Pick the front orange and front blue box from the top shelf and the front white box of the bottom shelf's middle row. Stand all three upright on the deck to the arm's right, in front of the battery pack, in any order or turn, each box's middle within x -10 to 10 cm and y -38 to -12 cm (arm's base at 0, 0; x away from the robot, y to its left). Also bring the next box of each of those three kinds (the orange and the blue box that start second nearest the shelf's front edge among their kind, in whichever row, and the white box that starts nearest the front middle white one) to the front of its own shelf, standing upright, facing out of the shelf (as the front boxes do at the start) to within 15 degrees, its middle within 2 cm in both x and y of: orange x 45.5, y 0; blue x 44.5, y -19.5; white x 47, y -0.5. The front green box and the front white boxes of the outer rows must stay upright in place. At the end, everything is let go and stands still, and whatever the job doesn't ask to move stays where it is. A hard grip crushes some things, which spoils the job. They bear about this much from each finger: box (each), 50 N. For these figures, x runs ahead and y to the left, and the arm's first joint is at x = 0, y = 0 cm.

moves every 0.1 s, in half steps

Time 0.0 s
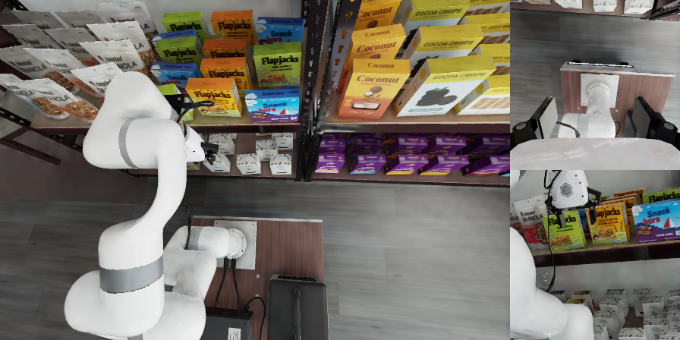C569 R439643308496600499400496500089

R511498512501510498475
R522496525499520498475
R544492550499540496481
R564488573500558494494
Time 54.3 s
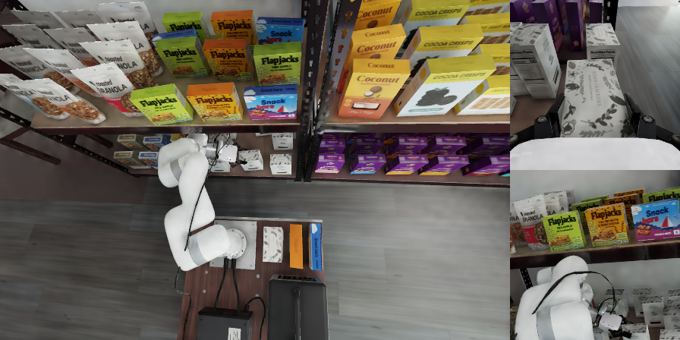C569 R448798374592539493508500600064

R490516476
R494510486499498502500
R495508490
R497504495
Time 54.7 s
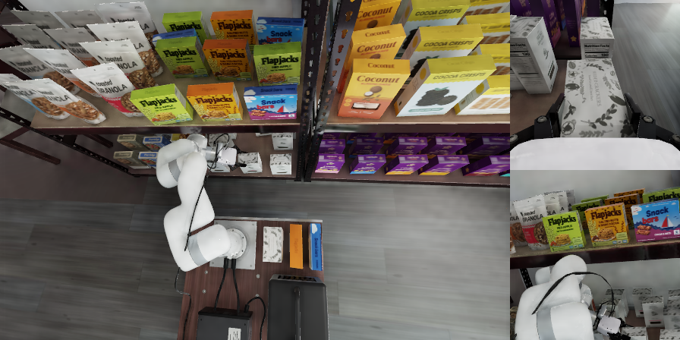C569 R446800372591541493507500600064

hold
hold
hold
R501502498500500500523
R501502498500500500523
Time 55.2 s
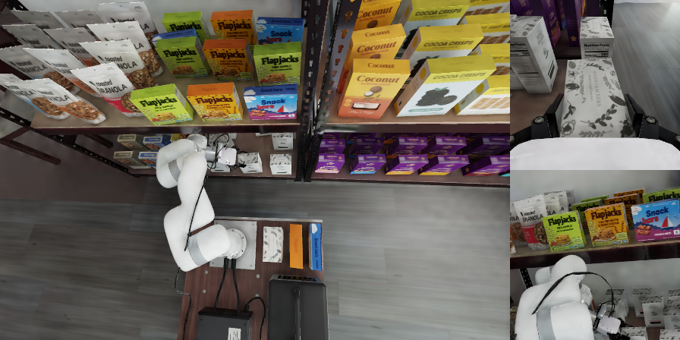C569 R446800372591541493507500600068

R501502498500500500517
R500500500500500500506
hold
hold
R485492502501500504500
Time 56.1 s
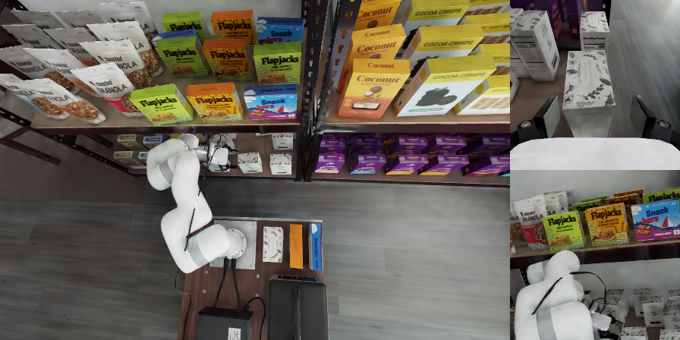C569 R433794370589546495505500600084

R447462466502498494500
R473474442498500485500
R487478428498504479500
R498488443499504483500
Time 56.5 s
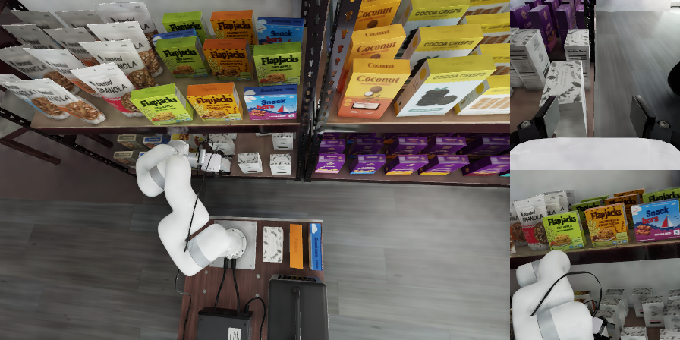C569 R428789358593536494507499600084

R500496463499500489500
R501498484
R499500496
hold
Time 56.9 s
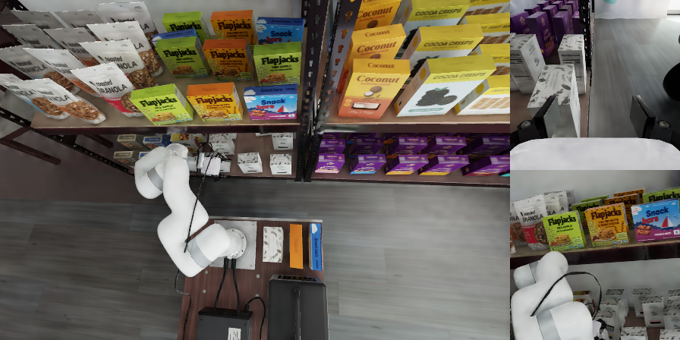C569 R428789355594533494507499600084

hold
hold
hold
hold
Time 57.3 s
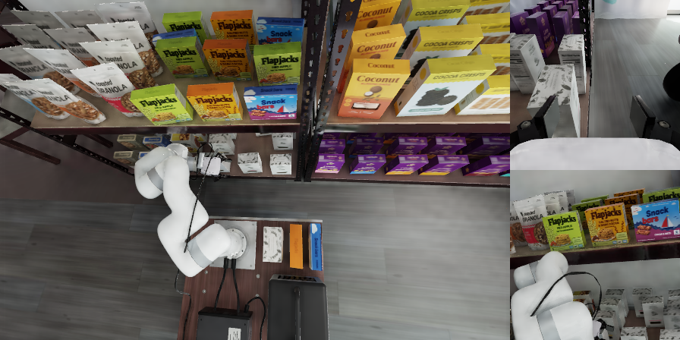C569 R428789355594533494507499600084

hold
hold
hold
hold
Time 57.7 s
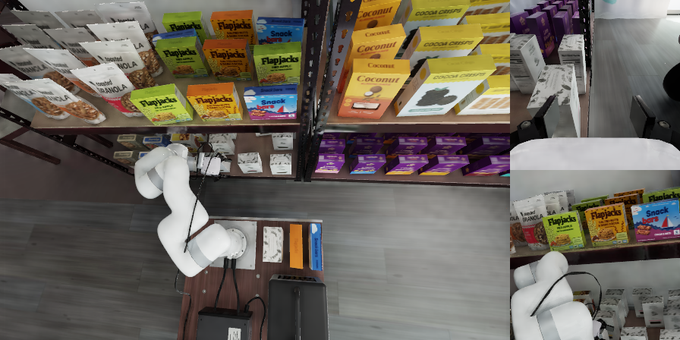C569 R428789355594533494507499600084

hold
hold
hold
hold
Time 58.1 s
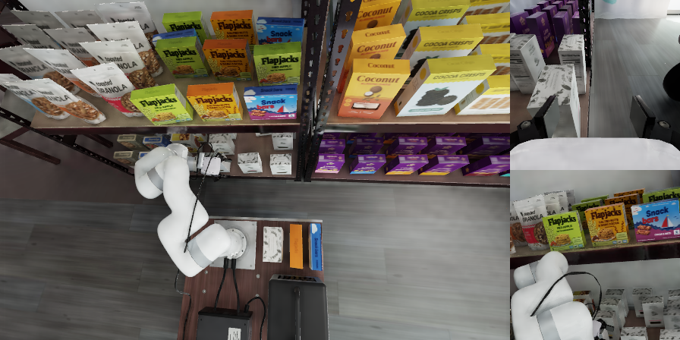C569 R428789355594533494507499600084

done
